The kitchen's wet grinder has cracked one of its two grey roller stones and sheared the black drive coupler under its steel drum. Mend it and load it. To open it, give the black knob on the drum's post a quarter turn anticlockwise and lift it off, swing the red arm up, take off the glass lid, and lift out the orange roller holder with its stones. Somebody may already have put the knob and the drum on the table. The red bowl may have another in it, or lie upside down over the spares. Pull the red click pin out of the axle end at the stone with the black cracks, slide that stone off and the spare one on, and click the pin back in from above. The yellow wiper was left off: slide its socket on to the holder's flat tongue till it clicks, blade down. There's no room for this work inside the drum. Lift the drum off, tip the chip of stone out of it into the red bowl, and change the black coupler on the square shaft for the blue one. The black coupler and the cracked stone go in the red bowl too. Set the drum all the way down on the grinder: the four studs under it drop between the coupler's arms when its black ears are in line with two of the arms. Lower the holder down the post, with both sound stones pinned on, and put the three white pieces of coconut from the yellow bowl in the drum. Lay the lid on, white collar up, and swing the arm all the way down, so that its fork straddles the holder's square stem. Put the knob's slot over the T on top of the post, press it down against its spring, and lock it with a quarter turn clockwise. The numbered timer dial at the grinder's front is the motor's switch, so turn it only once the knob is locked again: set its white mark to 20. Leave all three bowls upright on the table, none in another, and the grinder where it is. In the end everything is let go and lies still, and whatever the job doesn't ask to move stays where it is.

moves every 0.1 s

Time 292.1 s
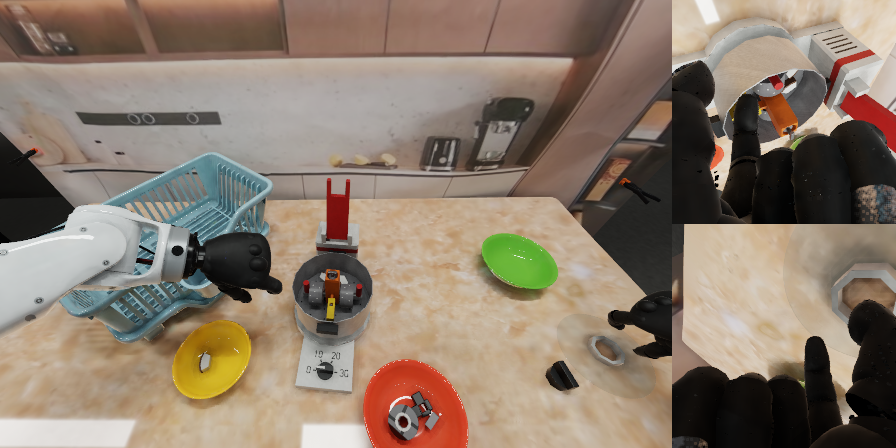C546 R645635302500600500508500400036e622539210 L464610312506599485588502548027e385548238

L470515482501497503500
L483509488
L483510488500498501500
L478514485501497501500
L471520482501496503500
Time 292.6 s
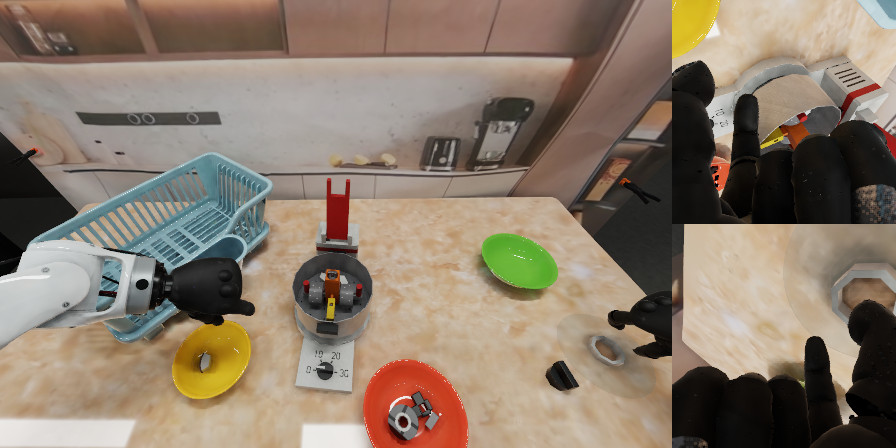C546 R645635302500600500508500400036e622539210 L452617305503599487585504552027e379545229

L484512488
L483512488500498501500
L478515486501497501500
L473518484500497503500
L483512488
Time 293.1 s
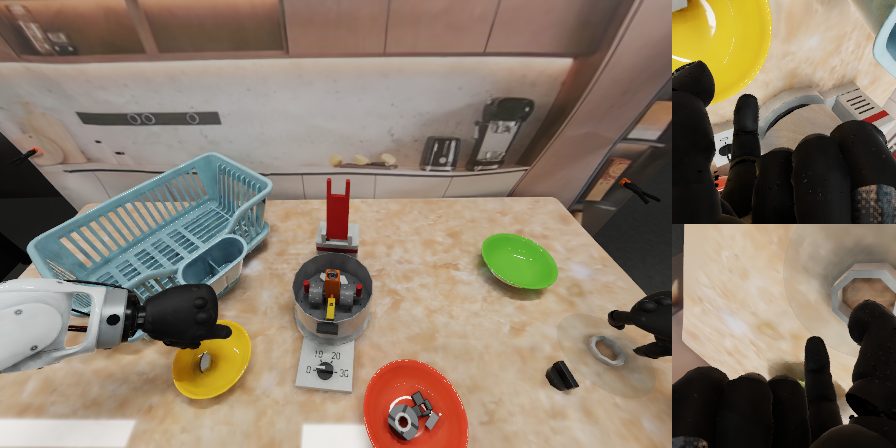C546 R645635302500600500508500400036e622539210 L442624299501599488583506555027e376541223

L489512493500499501500
L491515495501498501500
L491515495
L492512495
L493510497
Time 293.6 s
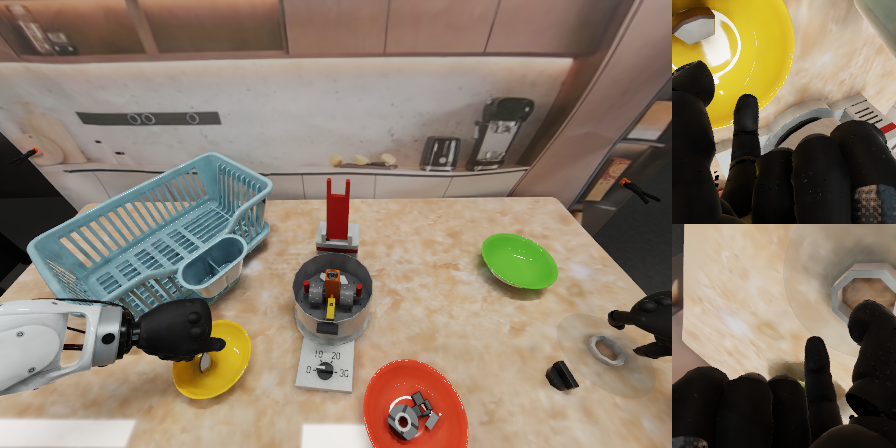C546 R645635302500600500508500400036e622539210 L439630296500599489582506556027e376541221

L494508498
L495507498
L496507498500499500500
L496507498
L497507498
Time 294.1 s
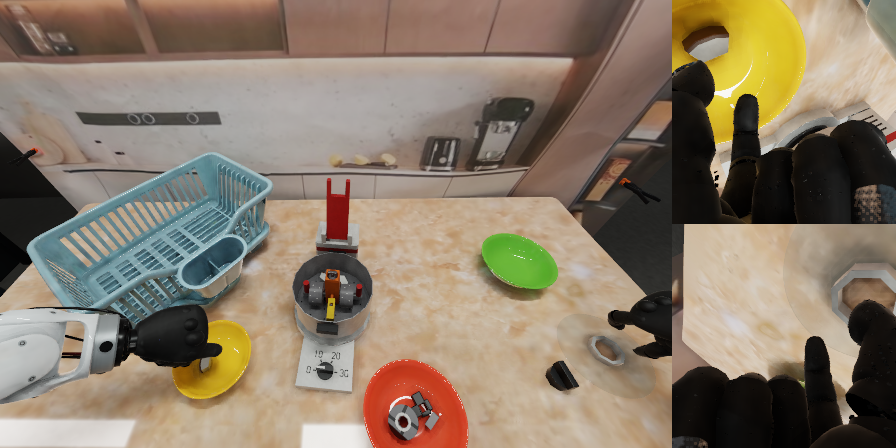C546 R645635302500600500508500400036e622539210 L437634295500599489582507557027e376542221

L498504500
hold
hold
hold
L499503500501500501507
L499506500501500501507
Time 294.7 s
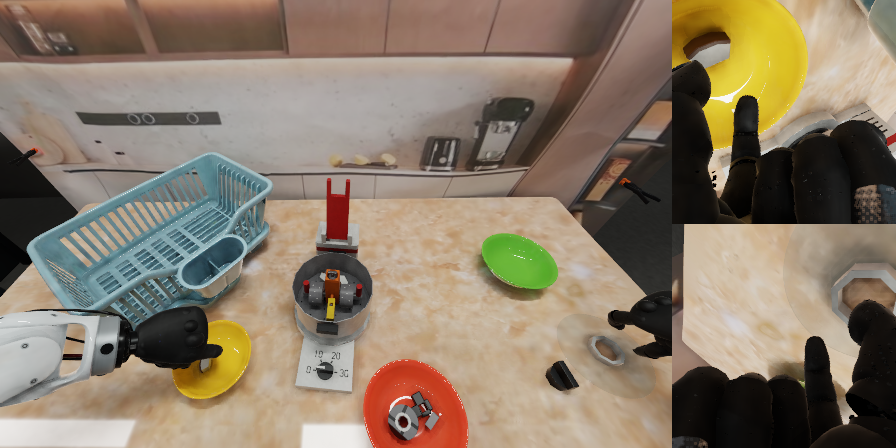C546 R645635302500600500508500400036e622539210 L436635295499599490582507557031e376543221

L499508499
L498508500500501500500
L498508500
L497508500500501500500
L498508499501501501500
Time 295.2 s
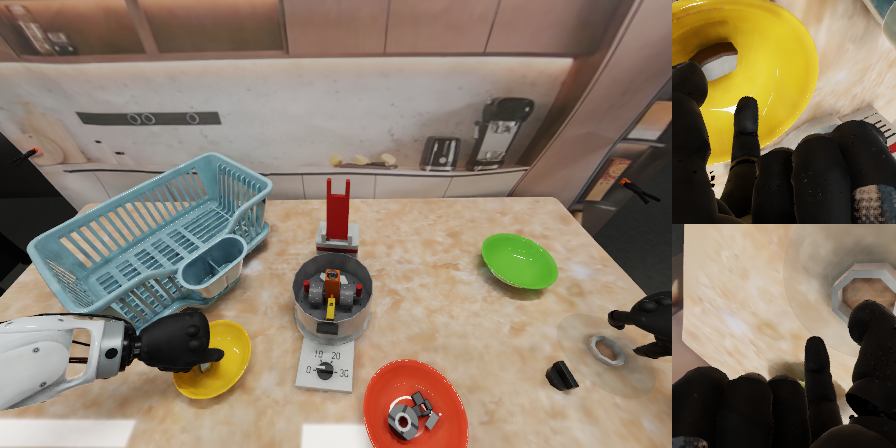C546 R645635302500600500508500400036e622539210 L435639295499600490583507556032e377545222

L498508500
L498508499500501500500
L498506500
L498506500
L500507500
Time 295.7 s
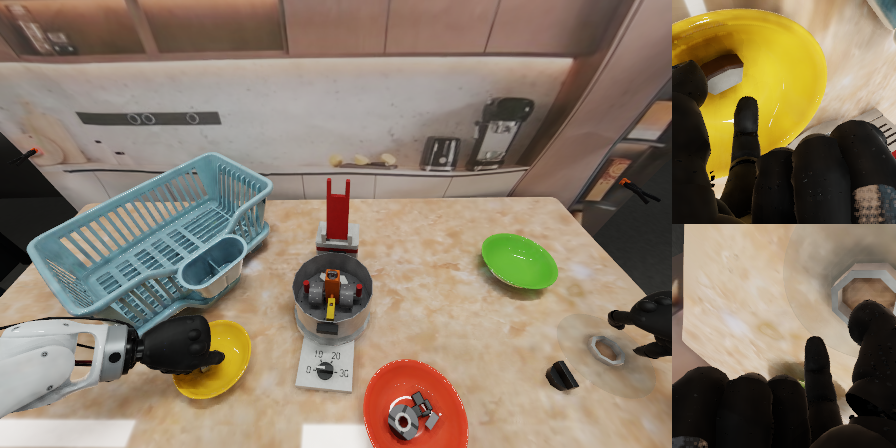C546 R645635302500600500508500400036e622539210 L435642295498600491583507555032e377546223

L500508500
L499508500
L499507499
L499508499
L500508500
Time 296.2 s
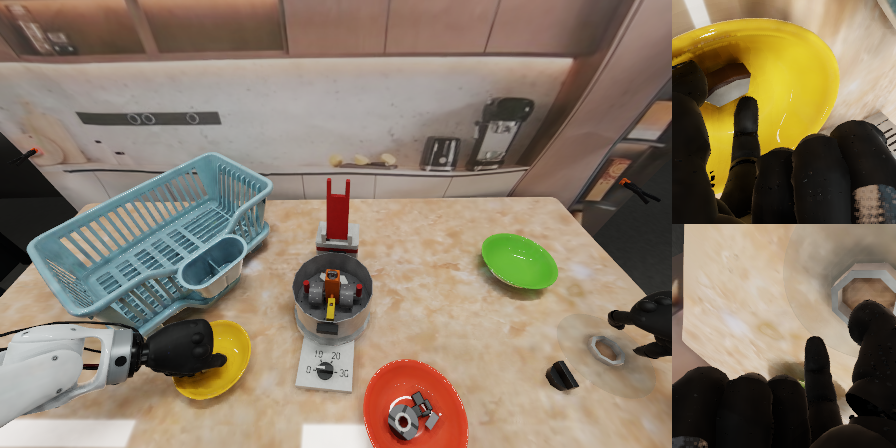C546 R645635302500600500508500400036e622539210 L435645295498600491584506555032e378548224

L499506500
L499503499
L500500500
hold
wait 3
L500500500500500500466
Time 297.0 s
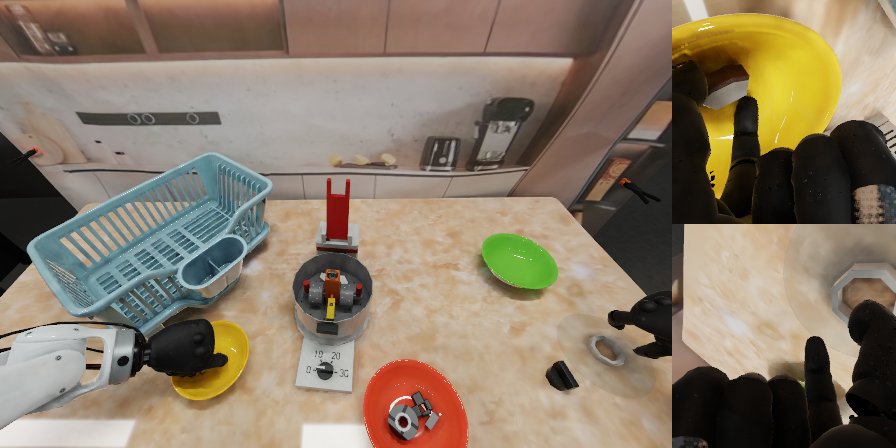C546 R645635302500600500508500400036e622539210 L435646296498600491583506555024e379549224

L500500500500500500466
L500500500500500500487
L500500500500500500487
L500500500500500500487
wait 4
L500488500
L500475500
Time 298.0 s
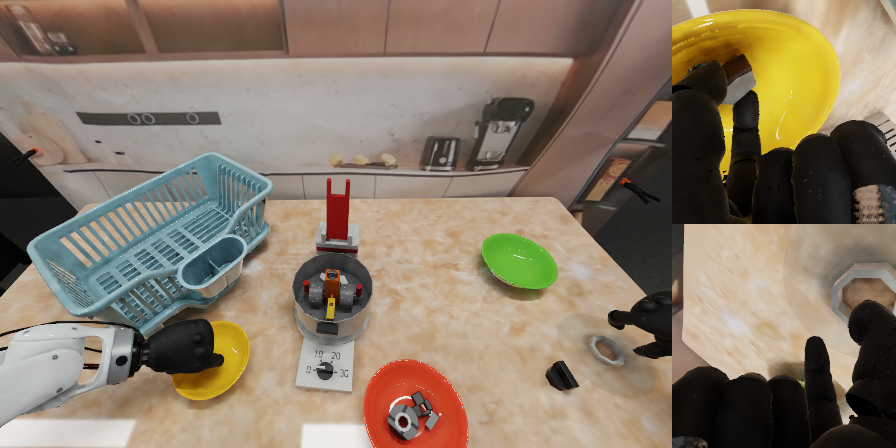C546 R645635302500600500508500400036e622539210 L435643295498599490583507555016e378547224

L499468502
L501467502
L511461501500501499490
L522454500
L534454500499502498490
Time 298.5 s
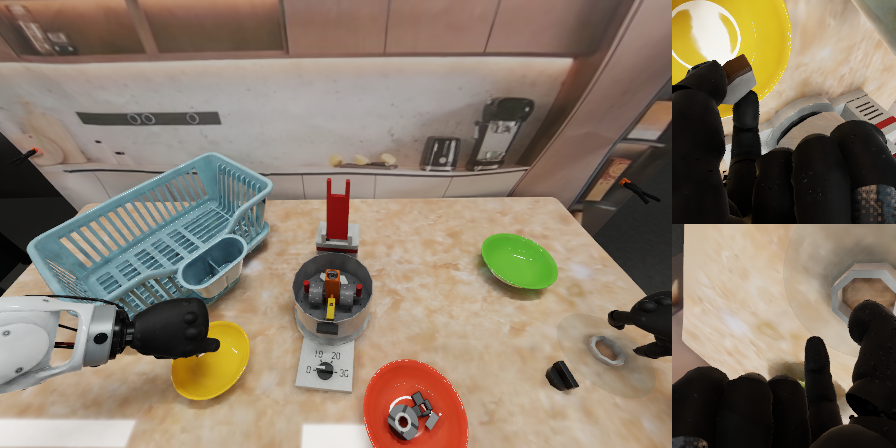C546 R645635302500600500508500400036e622539210 L441625295499599488584507554016e375540221

L540458500498503498490
L544463505498503498490
L547465509499502498490
L540474514499502498490
L533483517499502498490
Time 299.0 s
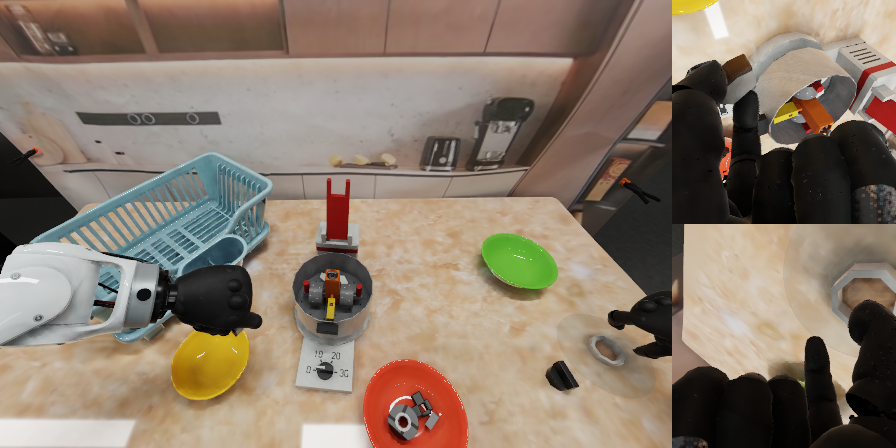C546 R645635302500600500508500400036e622539210 L462609298501599483586507551016e378543228

L528487520499501498490
L516492513
L516495516500501500490e512514515
L521497522498501500490e519518523
L527494526
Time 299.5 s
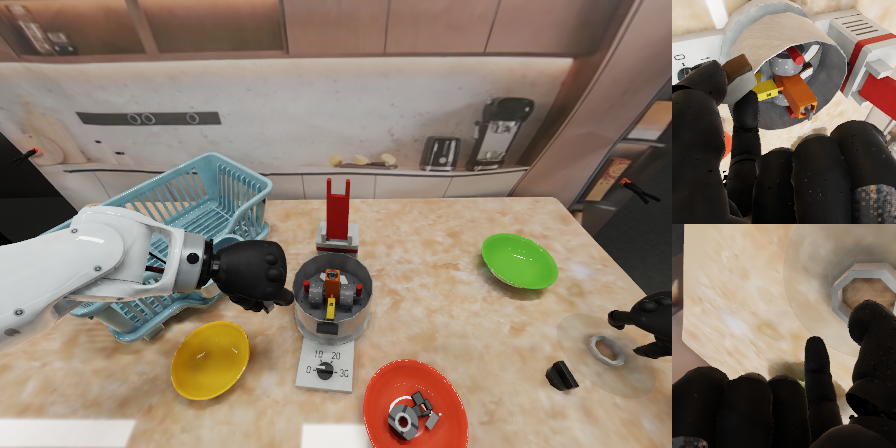C546 R645635302500600500508500400036e622539210 L474606307502598481587508549016e386550239

L514496518
L514498518499500499490
L519500524
L524499528499501498490
L513499517
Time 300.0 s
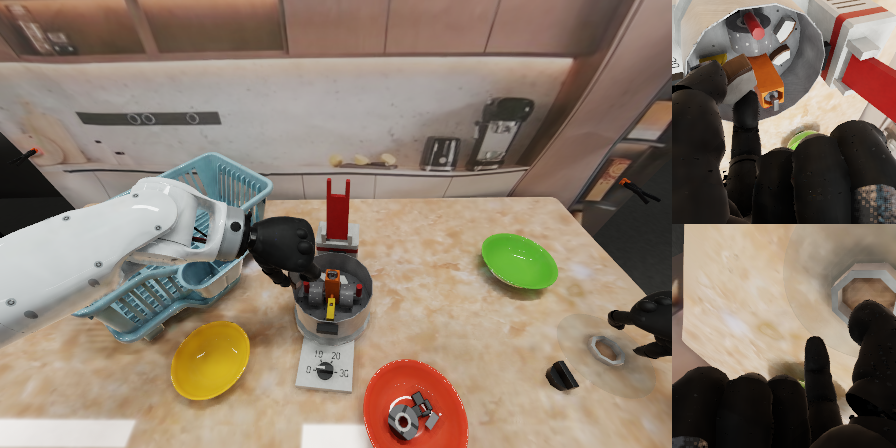C546 R645635302500600500508500400036e622539210 L483605316504598479588507547016e395554249

L513500518499500500490
L519501524498500500490
L525500528498500499490
L513500518e516493516
L513502517499500499490e517492516
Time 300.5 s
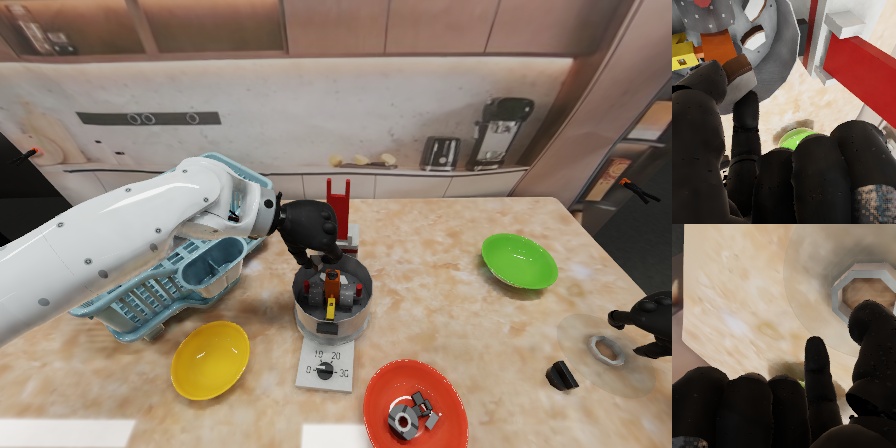C546 R645635302500600500508500400036e622539210 L493605326505597476588507546016e406554259

L517505524499501499490
L523506527498501499490
L512504518
L503517510
L501530506499500500490e514501505
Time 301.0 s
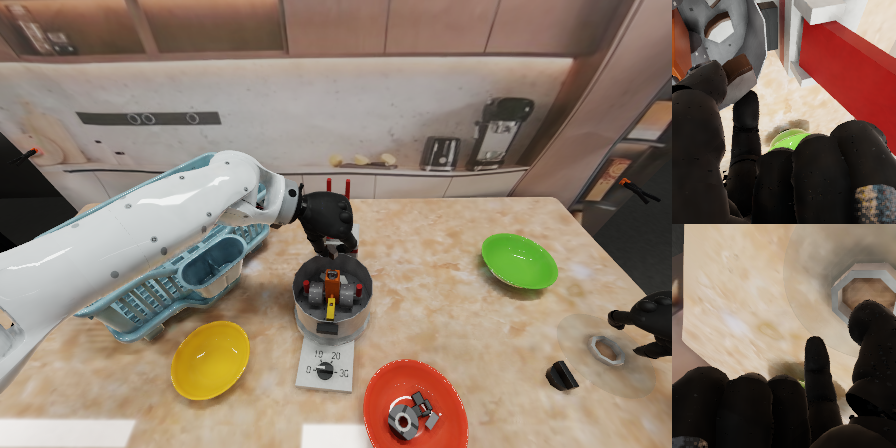C546 R645635302500600500508500400036e622539210 L501611335506596474589506545016e419554266

L503529503e513500505
L498525504
L498522503
L499522500
L500513500
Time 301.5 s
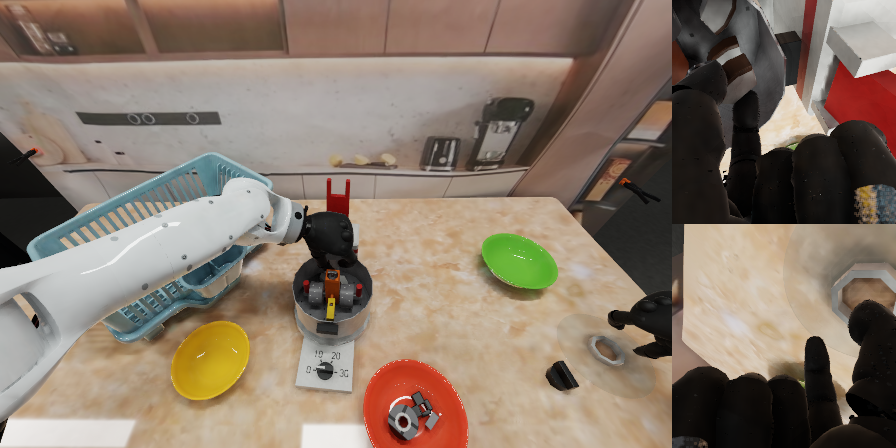C546 R645635302500600500508500400036e622539210 L501623335505596473589507545016e424556267

L500510500
L500510501
L499511500
L499509501
L500509501e505497503
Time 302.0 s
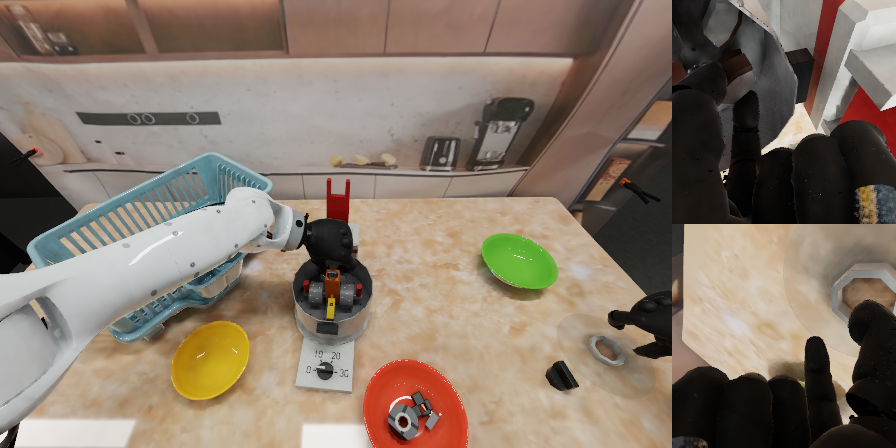C546 R645635302500600500508500400036e622539210 L501627335506596473589507545016e426557267

L500508501e505497503
L498508501
L499506502
L500504501
hold
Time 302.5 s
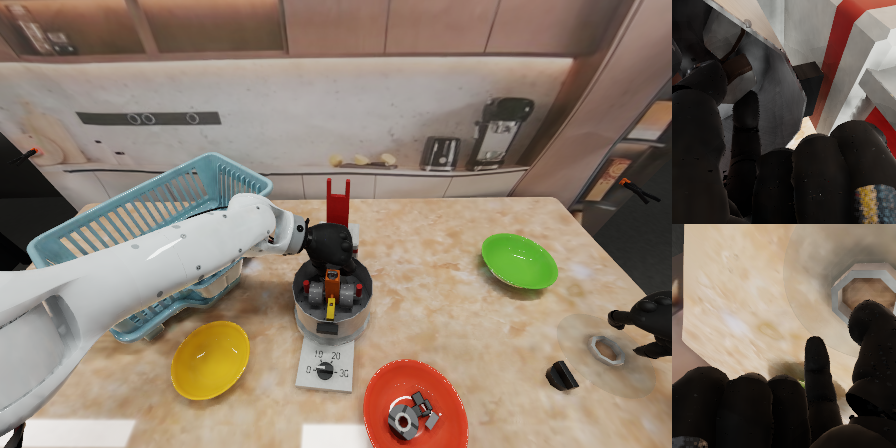C546 R645635302500600500508500400036e622539210 L501630336505596473589507545016e427556267

hold
hold
R500500500500501500537 L500500500500500500516
R500500500500501500537 L500500500500500500516
R499500500500500500517 L500500500500500500511
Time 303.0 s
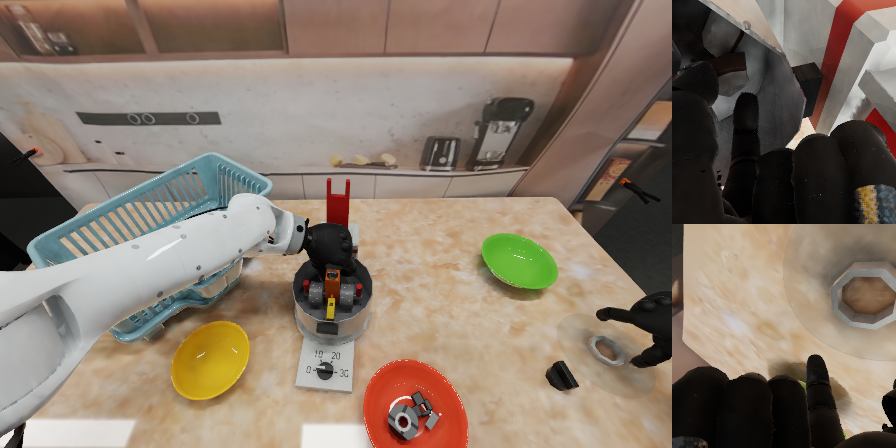C546 R645635303500600500507500400071e622539210 L501630336506596473589507545024e427556267

hold
hold
hold
hold
hold
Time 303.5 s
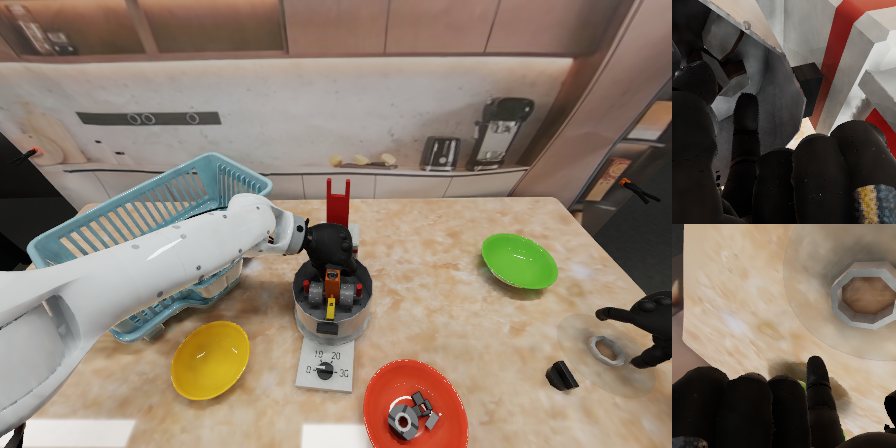C546 R645635303500600500508500400072e622540210 L501630336506596473589507545025e427556267

hold
R501511500 L500486500
R501520501 L500475500
R500522501500501500500 L500471502
R500513501 L501483500
R500509501 L500486500
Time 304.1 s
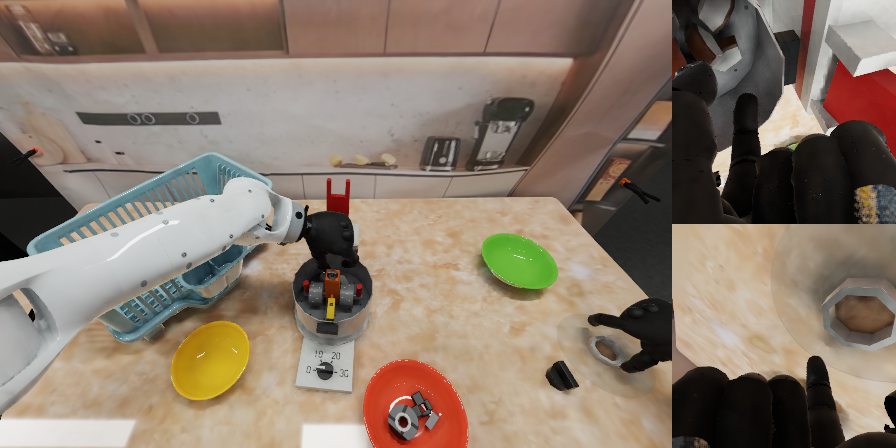C546 R645642303500600500507500400072e620545212 L501622336505596473589507545025e423554268

R500508501 L499485500
R499508500 L499484501
R499507500 L499488500
R499506500 L499490500
R499506500 L499491501e496490503
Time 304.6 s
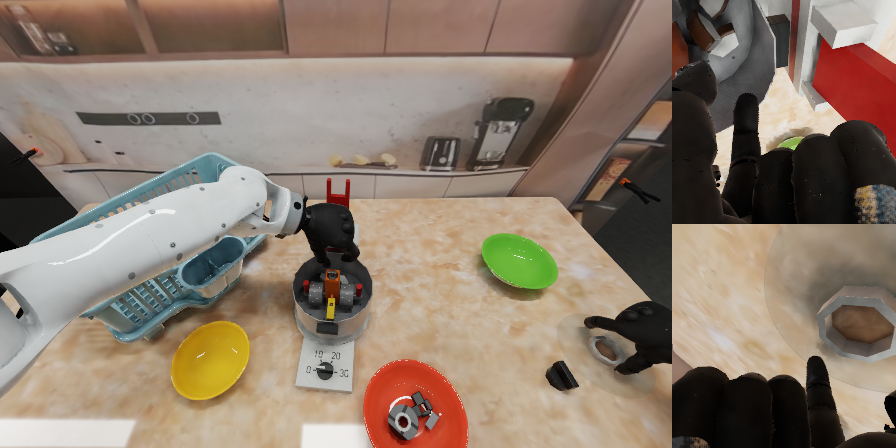C546 R645645303500600500507500400072e619548213 L501616336505596473589507545025e421552268

R500505500 L499491501e497489503
R499505500 L497492501
R499505500 L498493500
R499504500 L499495500
R499502500 L499497501
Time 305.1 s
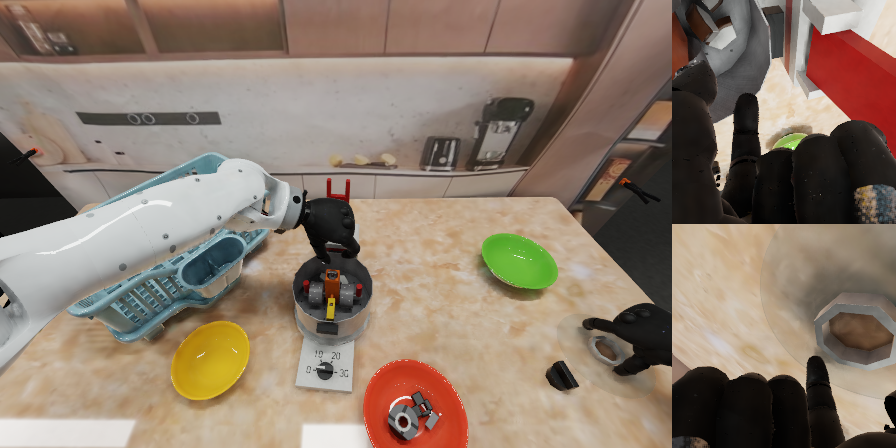C546 R645647303501600500506500400072e619549213 L501613335505596473589507545025e420549268

L499498501
hold
hold
hold
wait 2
R500500500500500501461
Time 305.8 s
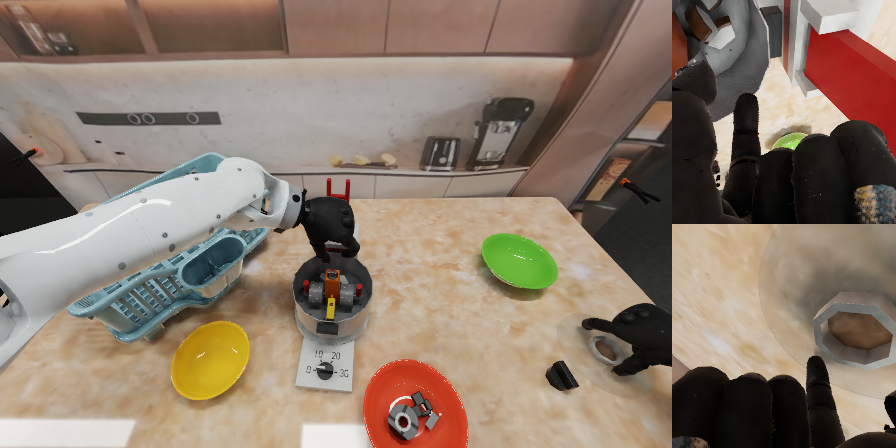C546 R645647303500600500507500400062e619549213 L501613336506596473589507545025e419549268

R500500500500500500461
R501500500500500500486
R500500500500500500486
R500500500500500500486
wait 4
R500492500 L486497494500496497500
R500484500 L473493488501492495500
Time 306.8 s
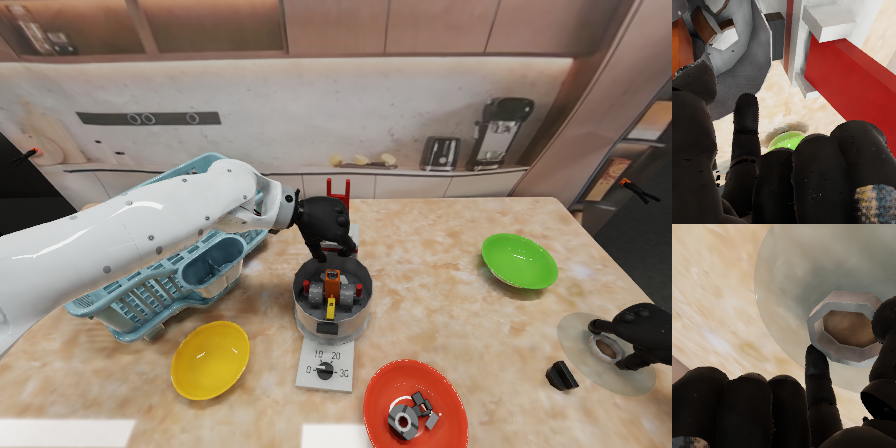C546 R645647303500600500507500400051e619549213 L499612335508596473588506547025e417549267

R501479500 L467493485501491495500
R501485501 L485494487500496497500
R492483503 L484496488500495497500
R483477504 L476495486501492495500
R478471505 L467497484501490495500
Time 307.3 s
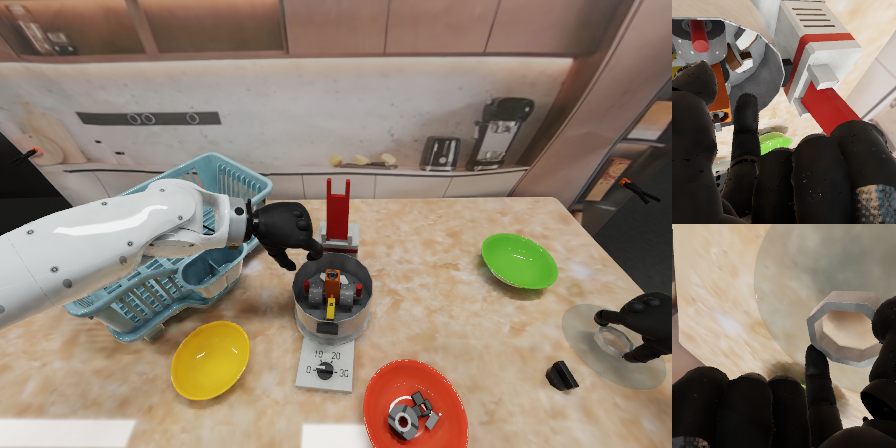C546 R642638303500600499506499400051e622540210 L484609330518595477580499560025e399549256

R485482503 L483498488501495496500
R481486504501498500490 L483499488500495496500
R474485505500498500490 L475499487501492495500
R467482507 L467502485501490495500
R478487506 L482501488500494496500
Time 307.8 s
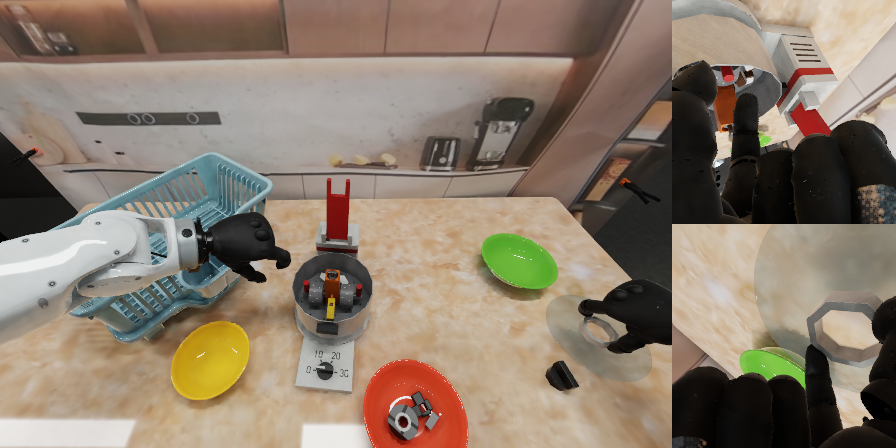C546 R629629305500600499508499400051e624532208 L469608323530594482570492571025e386547242

R479486506501498500490 L482503488500494497500
R475484506 L475503487501492495500
R467481508501498501490 L468507484500491495500
R478486506 L482505489500494497500
R479486506 L482506489500494497500
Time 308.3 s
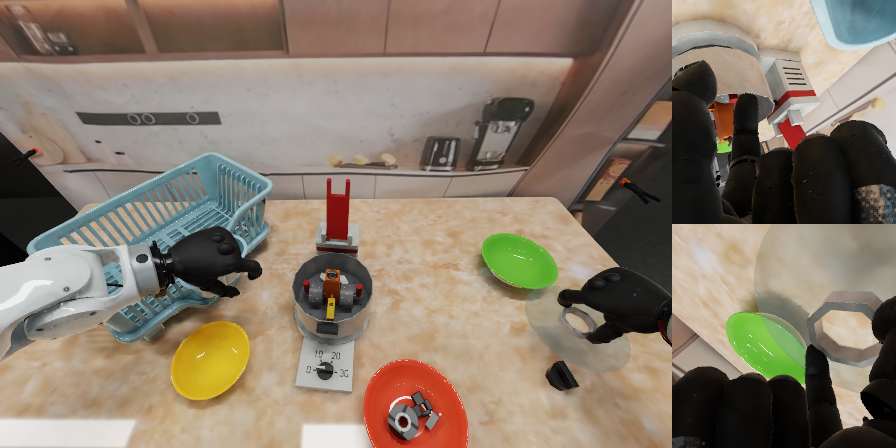C546 R617624307500600499510499401051e624529207 L458610317539591487559486579025e379544231

R475483507501499500490 L475508486501492495500
R466480508502498500490 L467512484500490495500
R479486506 L481509488500495497500
R478486506501498501490 L494505494
R474483507
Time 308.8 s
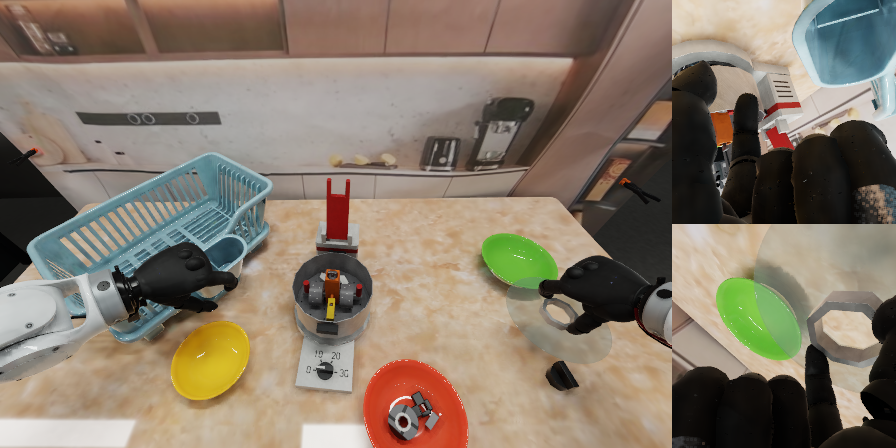C546 R607618308500600499512499401051e624527207 L448612313545589492550482585025e376541224

R466480509501498500490
R478487506
R477487506
R473484507501499500490
R464480509502497501490
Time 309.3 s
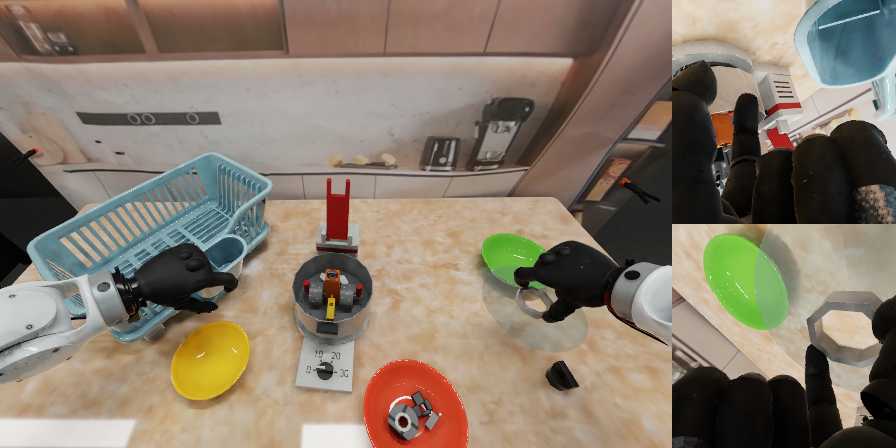C546 R592611311500600499514499401051e624530209 L448613313544589492550482584025e376541224

R478486506
R477488506
R472487507501499500490
R463484509501497502490
R477489506
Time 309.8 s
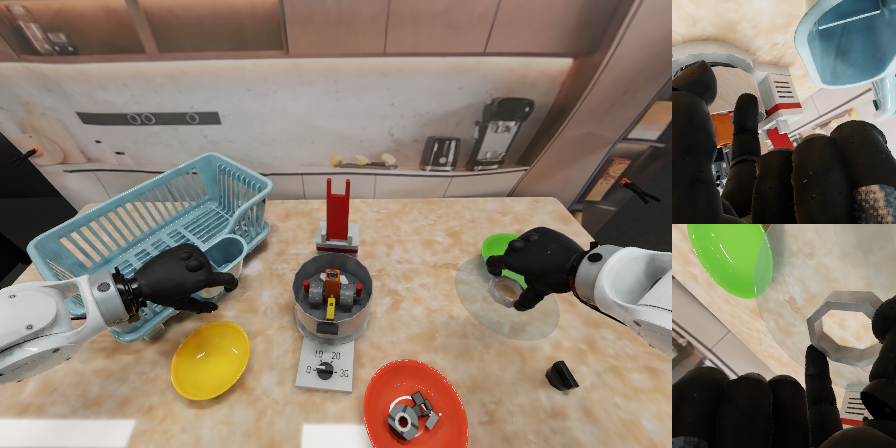C546 R578606313499600499516499401051e623536212 L448613313544589492550482584025e376541224

R477490506
R471490507
R461488509502498501490e490530514
R477491506e493520508
R477494505501498501490
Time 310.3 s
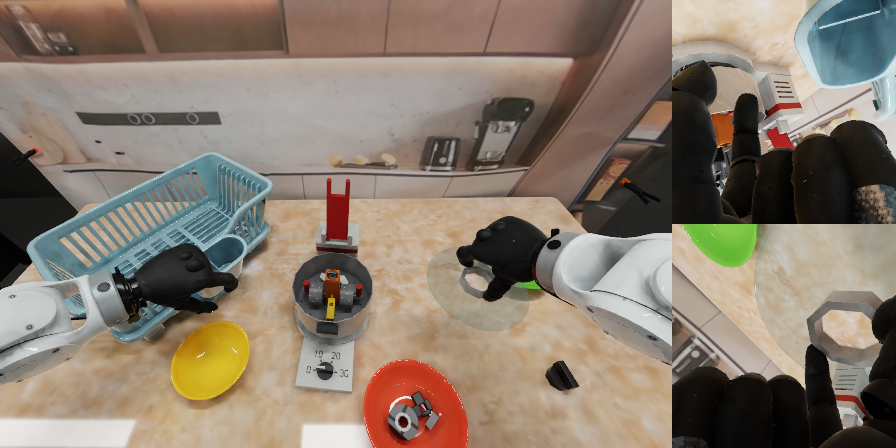C546 R565602316499600500518500402051e619546217 L448613313544589492550482584025e376541224

R471495506
R461493507
R476495505
R476497505501498501490
R471498506
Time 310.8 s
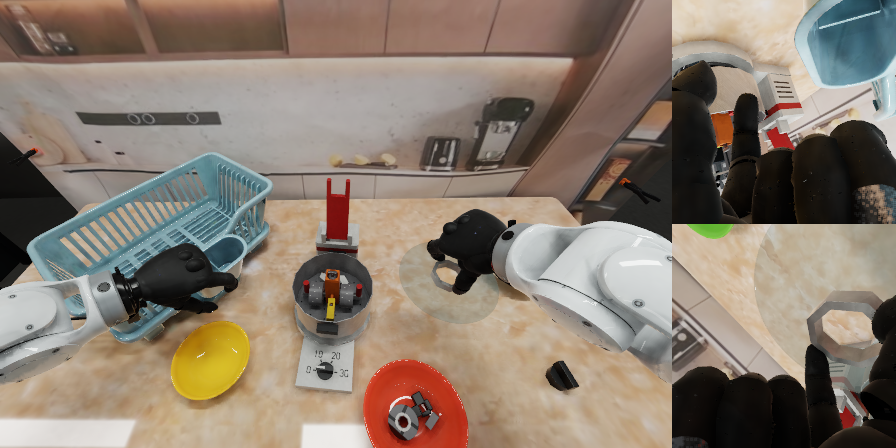C546 R551601319499600500519500402051e613555224 L448613313544589492550482584025e376541224

R462498506500498501490
R478498505
R478498505
R472499507500499500490
R461499507
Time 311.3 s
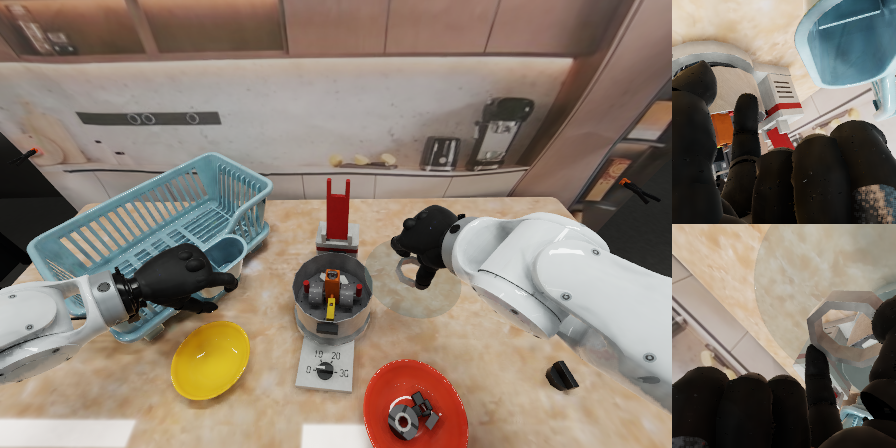C546 R536601321499600499522500402051e605562233 L448613313544589492550482584025e376541224

R478499505
R478499504501499500490
R472499507
R462499506500498501490
R478499505
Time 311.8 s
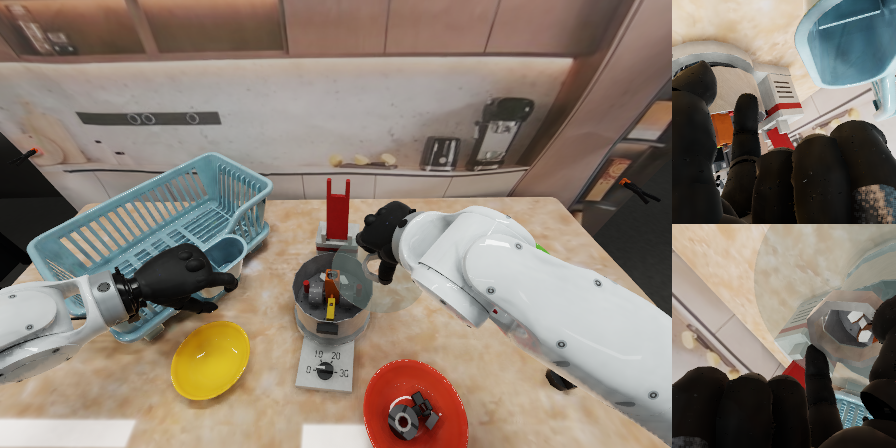C546 R522601323498600500524500403051e594567241 L448613313544589492550482584025e376541224

R479499505
R473499506500499499490
R467498505
R478499505e480507509
R483503505e484507504
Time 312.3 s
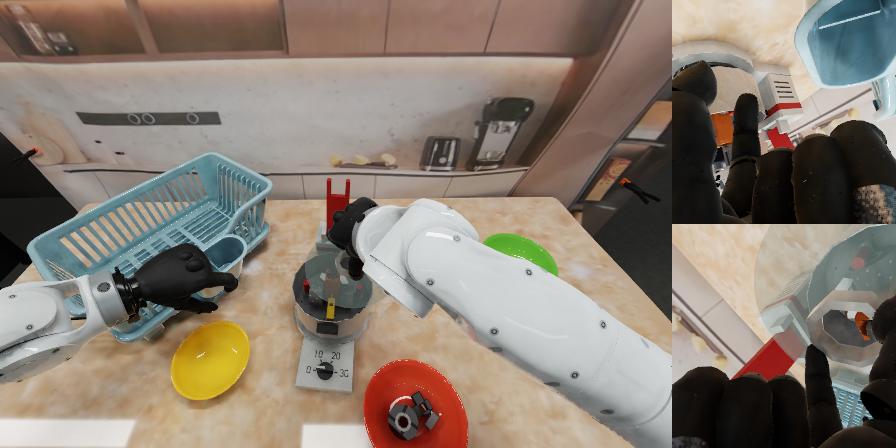C546 R510601326499600500525500403051e585570247 L448613313544589492550482584025e376541224

R485506504500499501490
R488506503
R490505502
R491504502
R493502502
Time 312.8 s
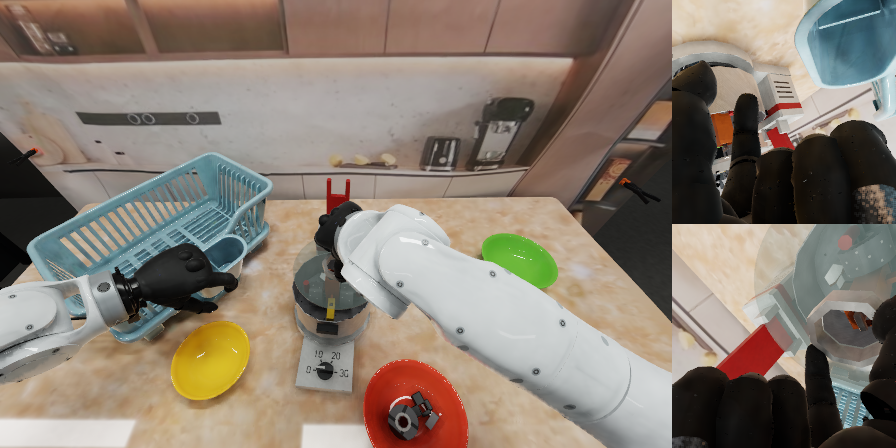C546 R504604326498600499526500403051e580572249 L448613313544589492550482584025e376541224

R494502503
R493502503
R493502502
R495501502
R498500502
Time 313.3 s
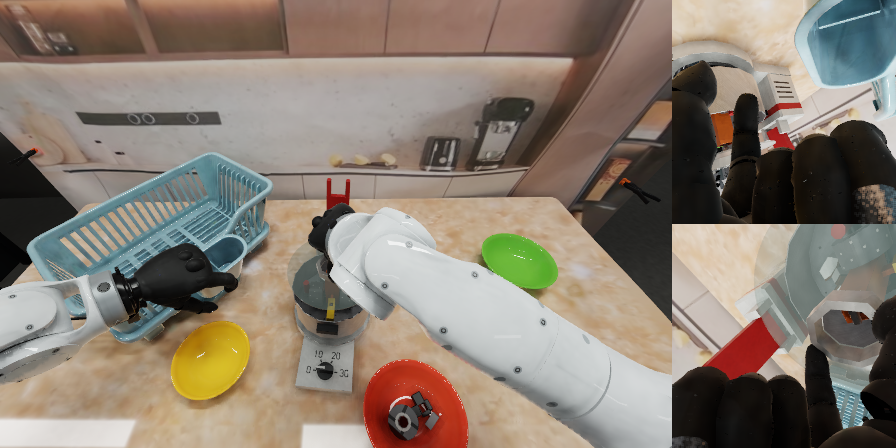C546 R501605327498600499526500403051e578572250 L448613313544589492550482584025e376541224

R499499502
R499498501
R499498501
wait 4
R501503500
R501506500501499500490
R502506499
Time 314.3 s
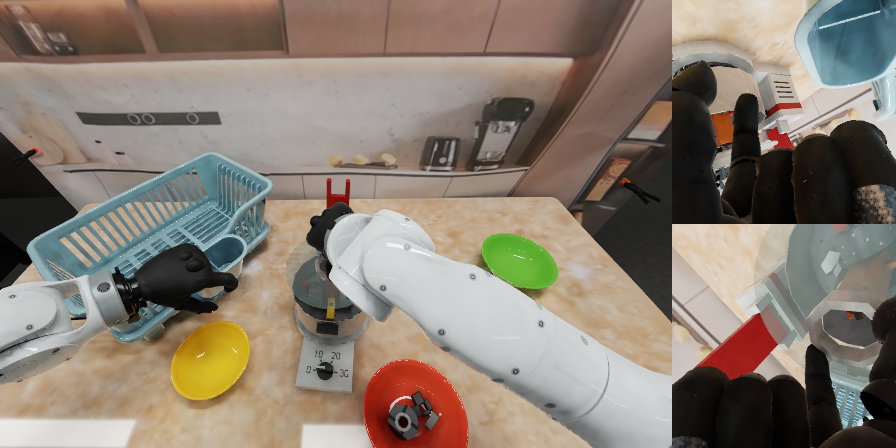C546 R501605327498600501527502404051e578572249 L448613313544589492550482584025e376541224

R504507499
R503508499
R503509499
R502509499
R502509500
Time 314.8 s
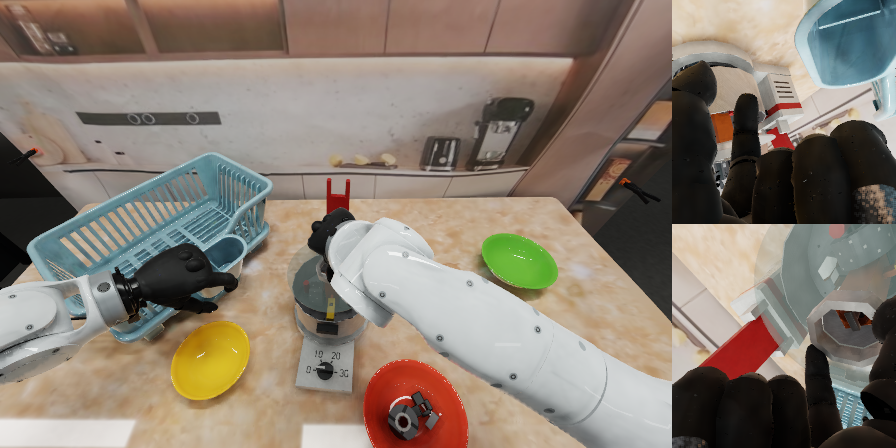C546 R501608327498600501527502404051e578573248 L448613313544589492550482584025e376541224

R502509500
R502509499
R502508499
R502509499
R502510500
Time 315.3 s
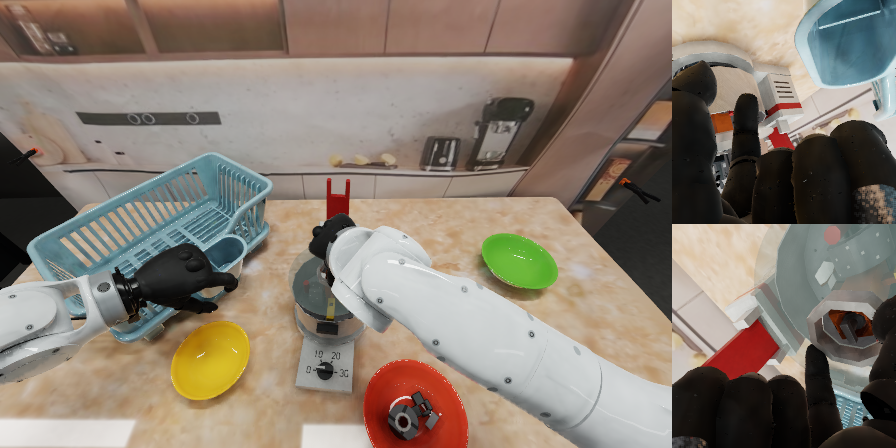C546 R501612327498600501527502404051e578574248 L448613313544589492550482584025e376541224

R501507499
R501507499
R501508499
R501507498
R501507499
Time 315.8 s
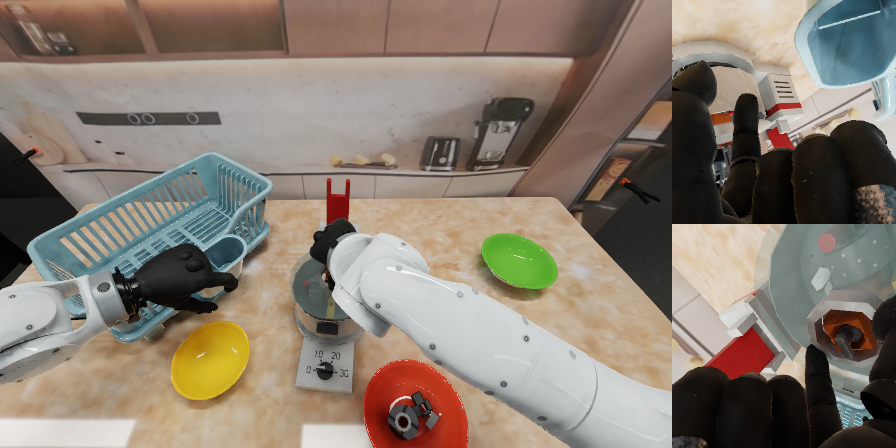C546 R501614327498600501527501404051e578575247 L448613313544589492550482584025e376541224

R501508500
R501507499
R500506498
R500506499
R500507499
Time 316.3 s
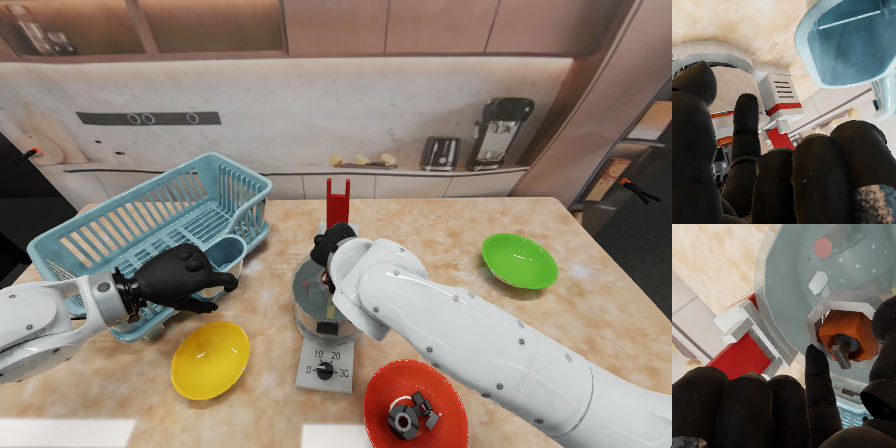C546 R502617327498600501527501404051e578575246 L448613313544589492550482584025e376541224

R500506499
R500504499
R501503499
R500502499
R501502499
R501502499
R501502499
R501502499
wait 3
R500501500499500499524 L509493507505504504539
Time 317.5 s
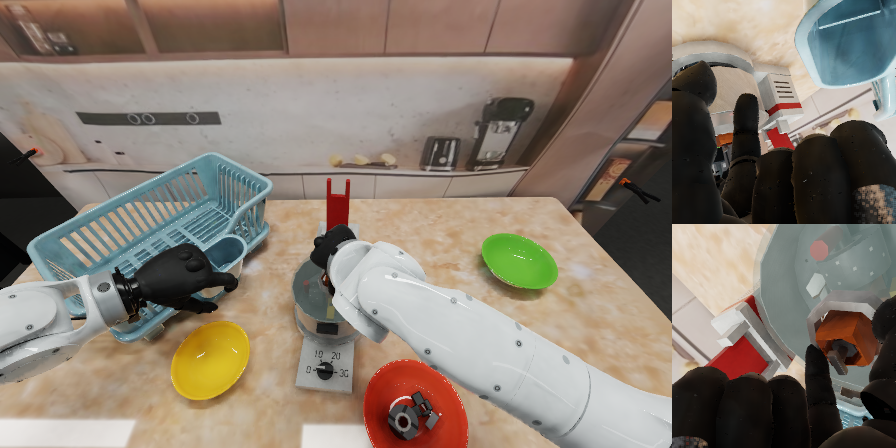C546 R501618327498600501527501404051e578575246 L448613313544589492550482584025e376541224

R500501500499500499524 L518487514511508507539
R500500500500500500515 L525482517514509507517
R499498500 L524483517513509508500
R499486500 L524483517513510508500
R500474500 L523482517514510508500
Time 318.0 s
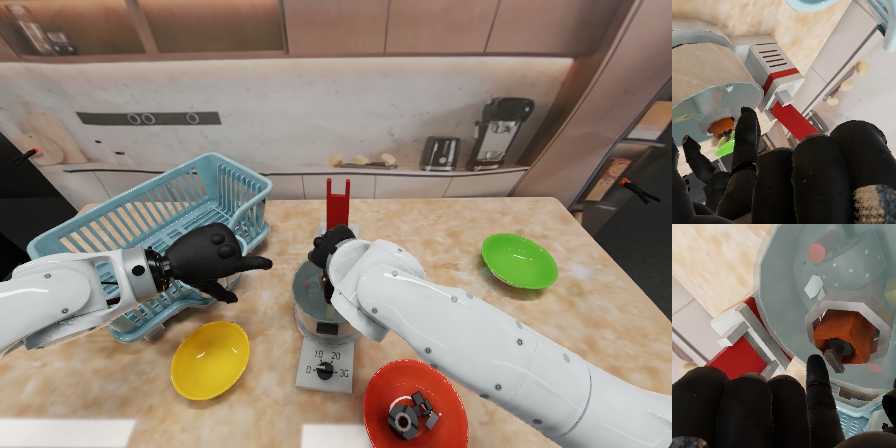C546 R501617326499600499527500404070e578575246 L458606320530595507567474570062e379543230

R500466502 L522483516513509508500
R500466502 L522483517513509508500
R514476498 L521485516512509508500
R528485493501501502500 L519486514511508507500
R528493493 L514490510508505505500
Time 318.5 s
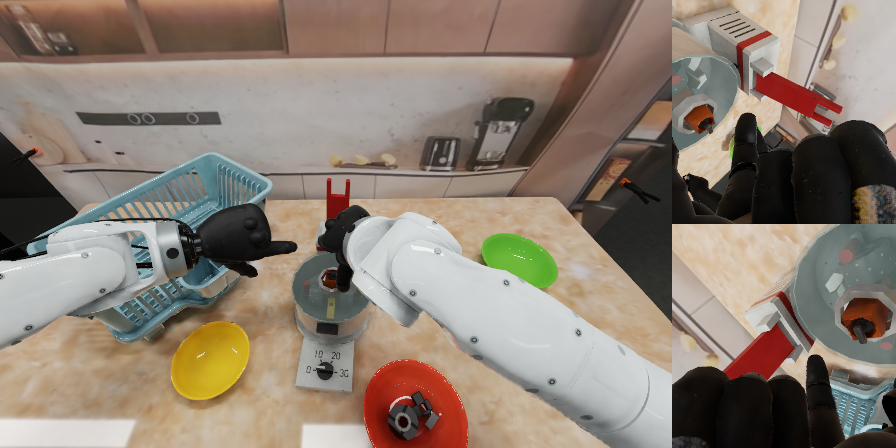C546 R508605325498600500526501404070e584572246 L470598328518595527581470550062e383545238

R525501492500502501500 L513492509507505504500
R529507491500502502500 L513492510508506505500
R534511489 L515490511508507506500
R520506493 L509494507505504504500
R520506493499501501500 L509493507505503503500
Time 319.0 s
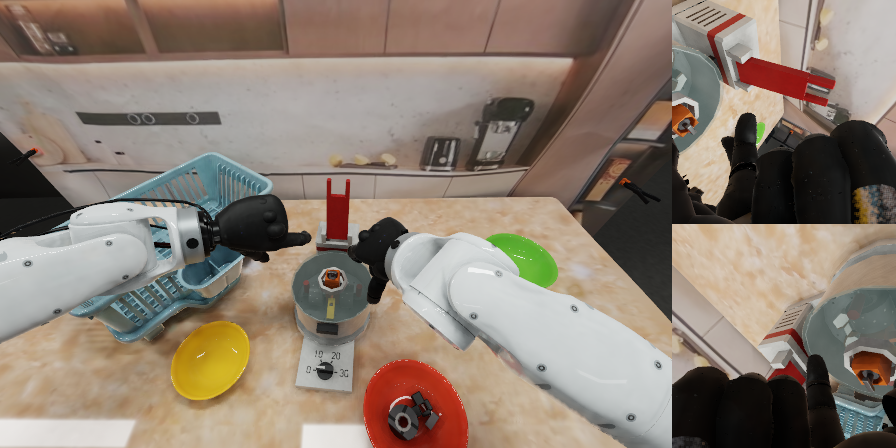C546 R520608321496600500524501403070e594570238 L475594332514592536588472539062e386545243

R527508492499502502500 L512492509507505505500
R536512490 L516489511509507505500
R533511489500502502500 L515490511509506506500
R533511489e521491472 L514490511508506506500
R534511489500502501500 L515490511508506506500
